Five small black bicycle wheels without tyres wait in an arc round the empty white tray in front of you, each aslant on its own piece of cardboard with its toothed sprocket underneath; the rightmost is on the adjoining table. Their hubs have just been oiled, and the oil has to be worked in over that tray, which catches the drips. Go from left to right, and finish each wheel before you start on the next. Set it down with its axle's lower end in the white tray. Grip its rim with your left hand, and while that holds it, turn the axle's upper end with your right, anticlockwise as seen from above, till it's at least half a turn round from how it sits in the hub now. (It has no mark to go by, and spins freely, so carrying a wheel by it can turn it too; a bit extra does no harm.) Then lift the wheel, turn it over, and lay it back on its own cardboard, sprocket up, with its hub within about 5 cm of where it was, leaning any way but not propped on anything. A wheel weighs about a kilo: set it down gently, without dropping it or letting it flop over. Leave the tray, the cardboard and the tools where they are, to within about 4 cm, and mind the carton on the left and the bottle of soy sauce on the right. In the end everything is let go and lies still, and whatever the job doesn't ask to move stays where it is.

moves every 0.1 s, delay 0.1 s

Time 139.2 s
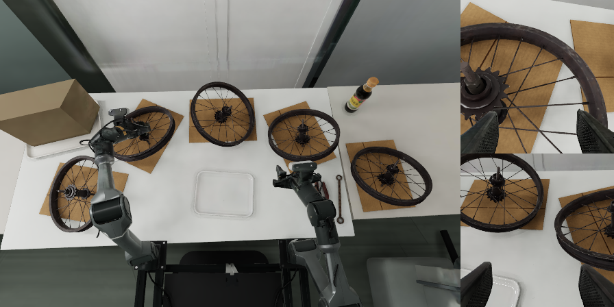C570 R558722321479561576598515515067 L419750373524577559596474495061

L535493483504492501500
L535495482505492500500
L534496482506492499500
L534499481507492498500
L534502480507493497500
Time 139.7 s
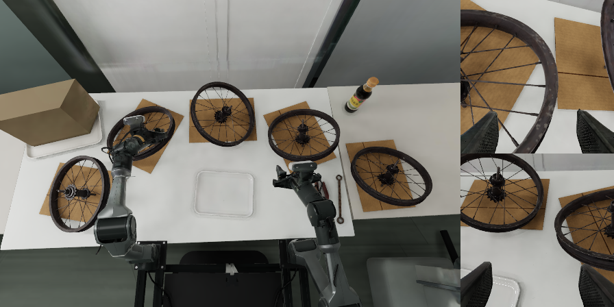C570 R558722321479561576598515515067 L433748365518576563597474503061

L533504480507494497500
R497502508500499501500 L531507479508494496500
R494504515500498501500 L530510477509493495500
R493504517500497502500 L525510480509494495500
R488505523500496503500 L526510480509497492500
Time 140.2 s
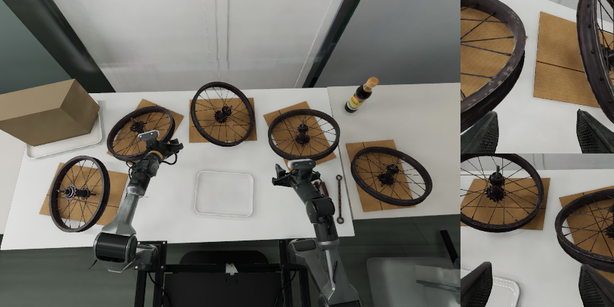C570 R558723323478562575598515516067 L448751354514569571594469511061

R485505530501496504500 L529509479509501490500
R484504535501496505500 L532510476509503489500
R487500528502497504500 L525507482507503491500
R486501530502497504477 L521507481506502489500
R483501533503497504477 L520507478506503487500
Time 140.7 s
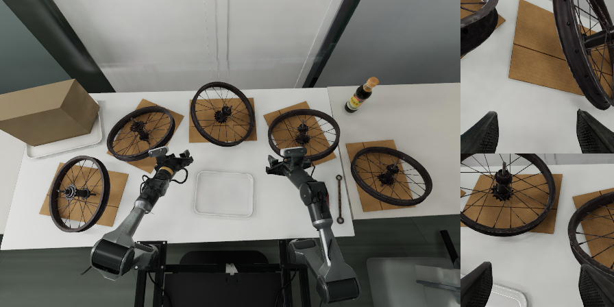C570 R552730334472564572596519520061 L459757345522562576591458508061

R481503539503496505490 L522509474506504486500
R485501529502497504500 L518506480505505489500
R484501529503497504500 L516503480505506490500
R482502533503497505500 L515502478504507488500
R480504538503497505500 L516504473504509487500
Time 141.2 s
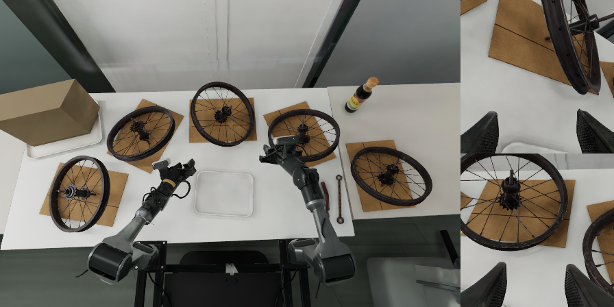C570 R546734346467563570594524524045 L465761336532554578583445504061

R485501529503498504500 L513502479503507490500
R484502529503498504500 L511500479502508490500
R482503532503498504500 L510499477501509489500
R479506537503497504500 L511500472499510487500
R485502528503498503500 L509500478500508490500
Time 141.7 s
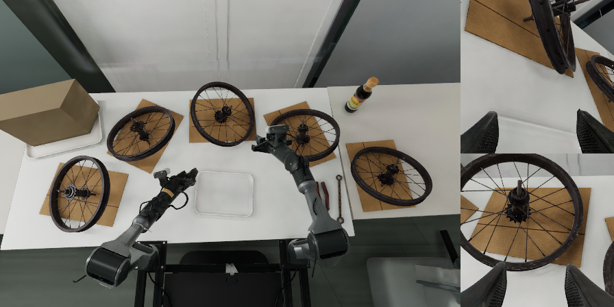C570 R539739358461561569592528527045 L469762327547547575574433496061

R484502527503498503500 L508499478499508491500
R482504531503498504500 L507497476498509490500
R479507536504498505500 L508497471497510488500
R484504527503499504500 L508498476498509491500
R483503526503499504500 L507497476497509491500
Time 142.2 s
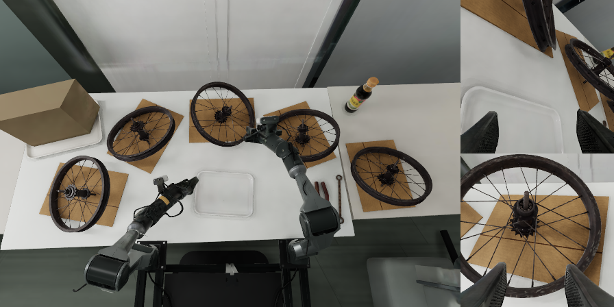C570 R531745370457559568590531530045 L471762319559542569564424492061

R481504530504499504500 L506495475497509491500
R478506535504499504500 L507495471495511489500
R484504526503499503500 L507497476496509492500
R485503523503499503500 L507496478497508492500
R485501522504499503500 L505495479497507493500
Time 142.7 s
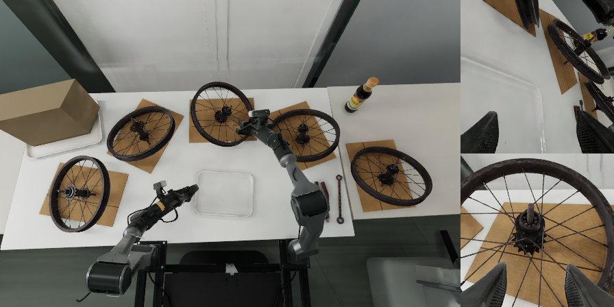C570 R524751380454556568588534532045 L472761311570538561554417490061

R485501522504499504500 L504495480497507493500
R486501519503499503500 L505496482497507494500
R489499516503499503500 L505497484497506495500
R492496512503500502500 L504497487498505496500
R493495510503500502500 L504498488498504497500
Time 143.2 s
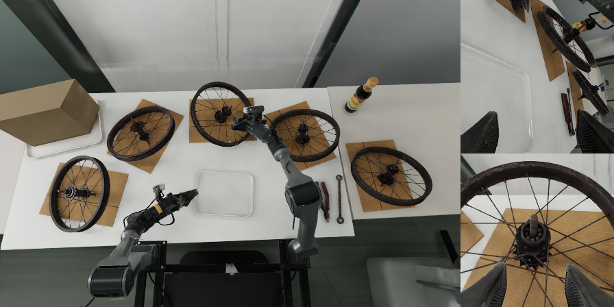C570 R519756387451554569587536534045 L473759306576535555548413490061

R494494509503500502500 L504498489499504497500
R494494509503499502500 L503498490499503497500
R494495509503499502500 L503498490499503496500
R493495509503499502500 L503498490498503496500
R493495508502499502500 L504498490498504497500
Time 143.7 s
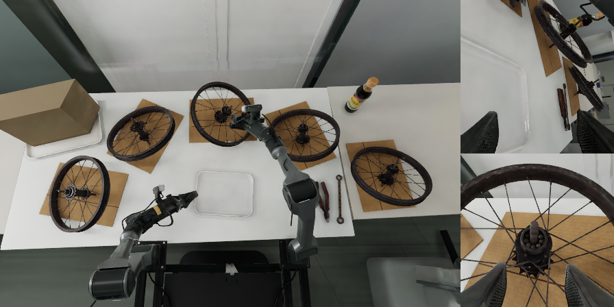C570 R517757390451553569587536534045 L473759304577535553546412490061

R494493506502500502500 L504498491499503497500
R496492504 L504498493500503498500
R497491502 L503498494
R498491502 L503499494
R499491503 L503499495
